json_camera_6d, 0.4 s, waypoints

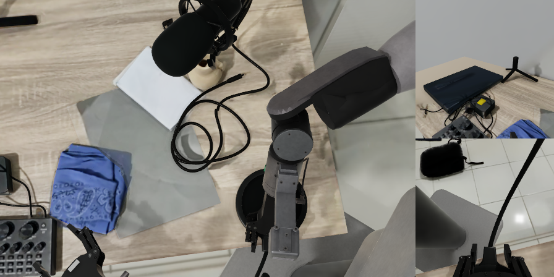R 109 196 945, -7 79 60, -99 -12 3, 41. L -239 178 824, -73 -53 43, 65 -73 20, 70. Camera 982, 0 -26 -97
{"right": {"position": [0.109, 0.196, 0.945], "rotation": [-0.097, 0.596, -0.797, -0.993, -0.117, 0.033], "gripper": 0.041}, "left": {"position": [-0.239, 0.178, 0.824], "rotation": [-0.212, -0.426, -0.880, 0.651, -0.733, 0.198], "gripper": 0.070}}

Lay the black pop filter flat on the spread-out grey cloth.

{"right": {"position": [0.108, 0.198, 0.948], "rotation": [-0.099, 0.595, -0.797, -0.992, -0.117, 0.036], "gripper": 0.000}, "left": {"position": [-0.239, 0.178, 0.824], "rotation": [-0.212, -0.426, -0.880, 0.651, -0.733, 0.198], "gripper": 0.070}}
